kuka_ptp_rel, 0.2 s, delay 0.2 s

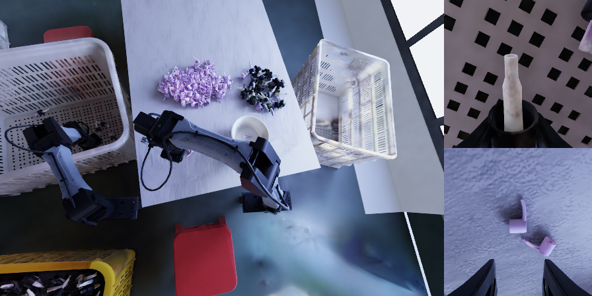R joints 62 123 105 -73 1 -8, 196 50 498, 2 -2 -100, 94 -34 2, 36. L joints 37 189 114 -5 0 -8, 359 578 37, 15 11 -98, 71 -71 3, 29. Camera 29 -15 1157, 26 -15 -95, -4 -99 14

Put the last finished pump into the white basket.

R: PTP_REL {A1 -0.04, A2 -0.09, A3 -3.35, A4 4.97, A5 0.03, A6 -0.04}
R: GRIP(35.5)
L: GRIP(44.7)
